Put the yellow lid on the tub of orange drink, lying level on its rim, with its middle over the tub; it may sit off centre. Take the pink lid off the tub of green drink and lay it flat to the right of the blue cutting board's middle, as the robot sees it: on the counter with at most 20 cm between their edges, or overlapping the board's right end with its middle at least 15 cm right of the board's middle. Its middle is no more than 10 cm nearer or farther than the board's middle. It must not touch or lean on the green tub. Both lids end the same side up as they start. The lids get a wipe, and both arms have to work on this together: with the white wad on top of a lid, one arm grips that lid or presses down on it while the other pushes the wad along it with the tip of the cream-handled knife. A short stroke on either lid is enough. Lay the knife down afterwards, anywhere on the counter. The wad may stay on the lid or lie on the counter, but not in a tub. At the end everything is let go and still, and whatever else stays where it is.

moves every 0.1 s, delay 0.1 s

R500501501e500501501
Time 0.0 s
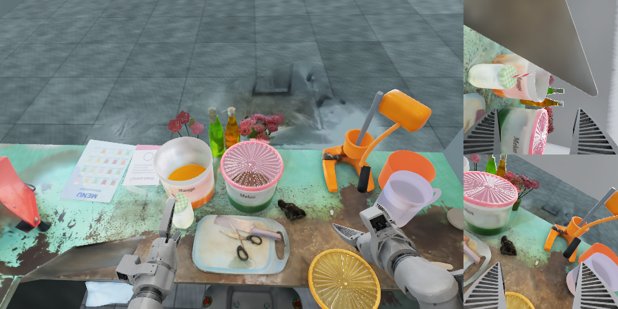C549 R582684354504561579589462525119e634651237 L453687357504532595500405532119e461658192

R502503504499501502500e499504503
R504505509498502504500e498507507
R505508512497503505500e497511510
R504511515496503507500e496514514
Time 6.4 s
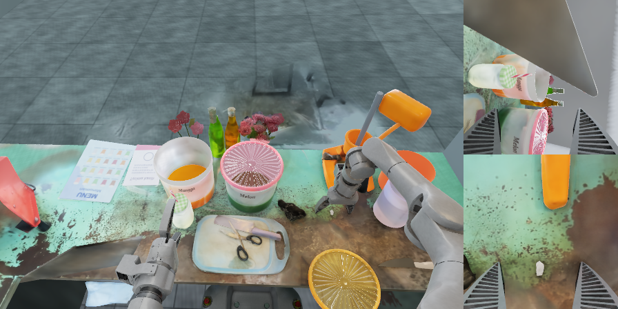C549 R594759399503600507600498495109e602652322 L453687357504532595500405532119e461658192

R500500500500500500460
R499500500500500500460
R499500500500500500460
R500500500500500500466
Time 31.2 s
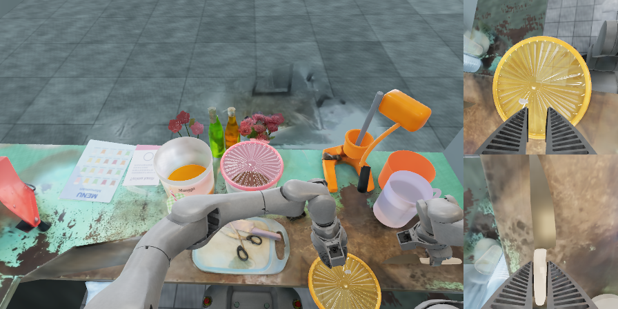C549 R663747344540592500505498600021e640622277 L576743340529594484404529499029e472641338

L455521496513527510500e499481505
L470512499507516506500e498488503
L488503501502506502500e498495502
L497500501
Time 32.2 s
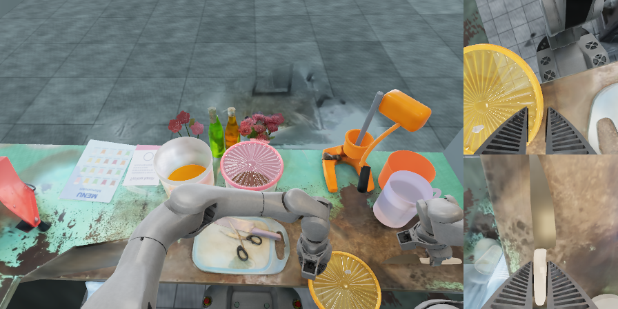C549 R663747344540592500505498600021e640622277 L560751339514599493408516535029e473634340

L499506499e507487501
L499506499e509485501
L502500504
L502501501
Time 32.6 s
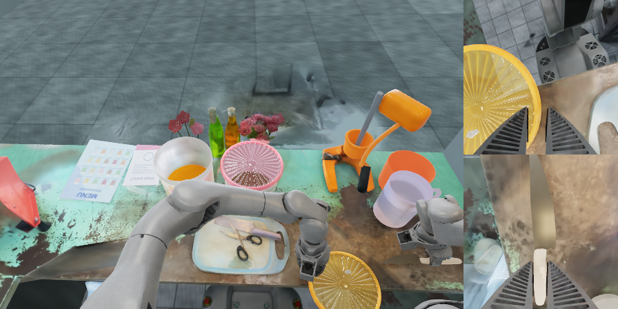C549 R663747344540592500505498600021e640622277 L560754339514599493408515535029e474631340

L501503499
L501503498e505492500
L500503498e506491500
L502500502
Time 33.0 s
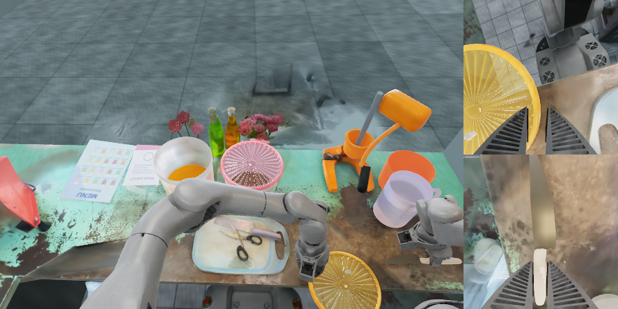C549 R663747344540592500505498600021e640622277 L559755339514599493408515535029e476630340

L502501500
L501503498
L501503498
L501503498
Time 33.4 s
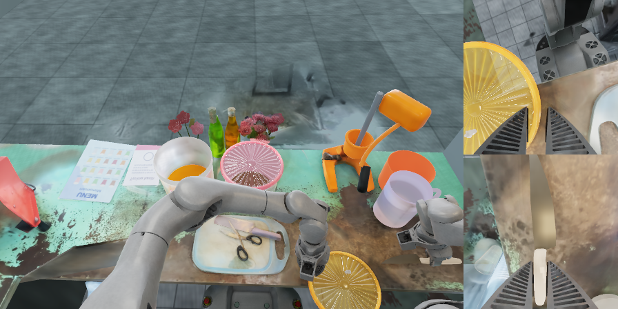C549 R663747344540592500505498600021e640622277 L560755340514599493408515535029e476629340

L500504498e505495499
L500504498e505495499
L500500500
hold
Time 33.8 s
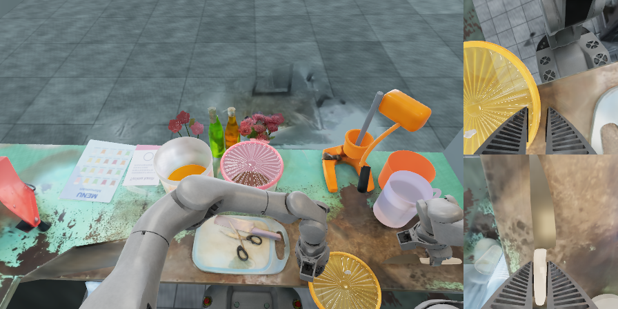C549 R663747344540592500505498600021e640622277 L560756340514599493408516535029e478628339

hold
hold
L500501499500500500471
L500501499500500500471
L498501500500500500488
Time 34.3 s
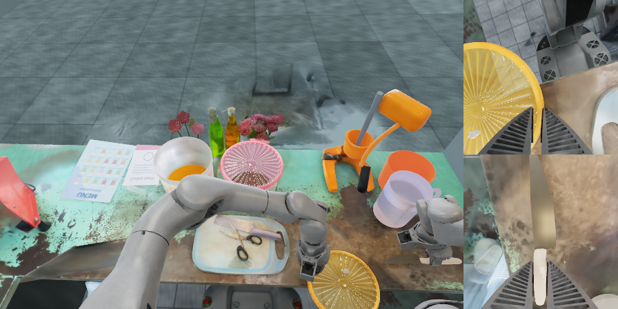C549 R663747344540592500505498600021e640622277 L560756340514599493408516535013e478627339

L498501499500500500488
L499501500500500500488
hold
hold
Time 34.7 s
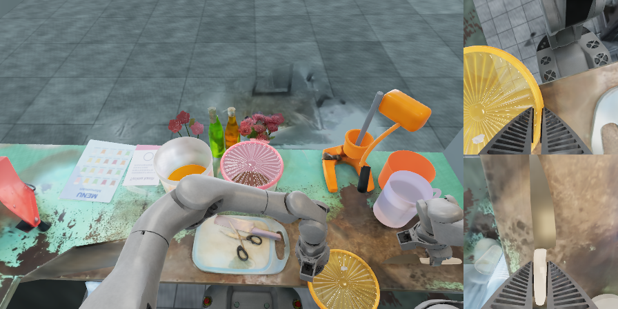C549 R663747344540592500505498600021e640621278 L560756339515599493408516535013e477627339

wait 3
R494499505501499499490e499498506
R476496518502496499490e496492521
R452497527502492499490e491487540
R434501525500489499490e484486552
R426507513498488499490e478491555
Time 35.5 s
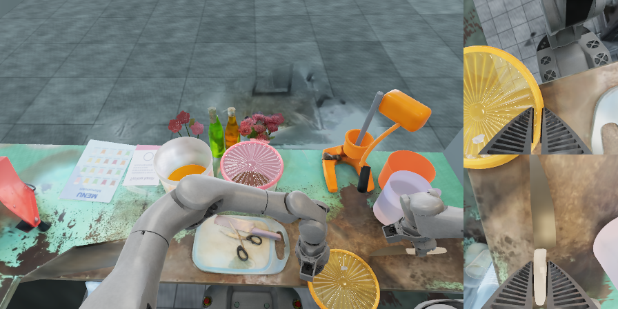C549 R650745354540591506499494600021e638618287 L560756340515599493408516535012e477627339

R433511500497488498490e477496548
R456510493497491498490e482500532
R481507494497496499490e492501514
R495503497
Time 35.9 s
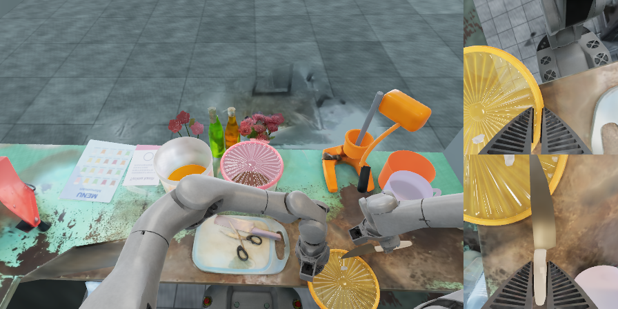C549 R628747357541591509486497599021e631616304 L560756340515599493408516535012e477627339

R500502497
R500502498
R500502498
R500502498
R500501498
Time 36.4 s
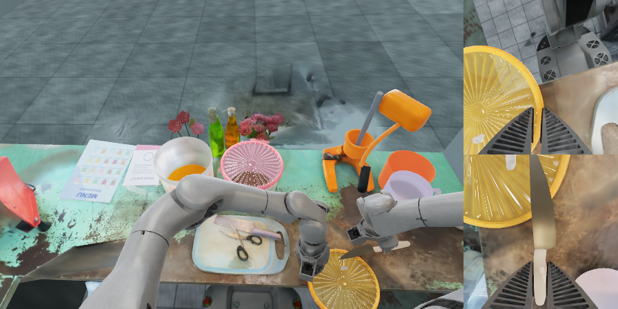C549 R627748356541591508486498599021e631616305 L560756340515599493408516535012e477627339

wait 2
R499506500
R499512500500500501490
R499511499
R500508496
